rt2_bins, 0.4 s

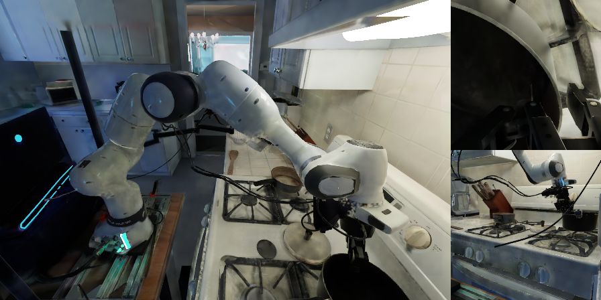R 706 -199 74, 12 -19 -97, 42 90 -13, 24. Camera 348 -495 582, 1 89 -46, 100 -1 0

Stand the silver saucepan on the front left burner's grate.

0 122 143 164 128 127 130 107
